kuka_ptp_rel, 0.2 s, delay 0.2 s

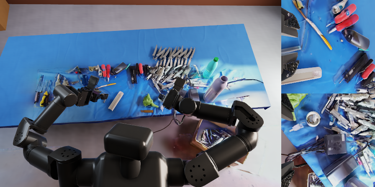R joints -100 -64 109 -135 -152 -16 -83, 410 -226 135, 32 -19 -93, -50 -87 0, 82. L joints -44 58 -41 -109 85 63 20, 508 220 65, 50 -28 -82, -48 -88 1, 33. Camera -39 -32 1178, 44 0 -90, 0 -100 0

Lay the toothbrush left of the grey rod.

R: GRIP(82.2)
L: PTP_REL {A1 -4.83, A2 0.40, A3 -5.72, A4 3.51, A5 -12.59, A6 -3.34, A7 -16.90}
L: GRIP(34.0)
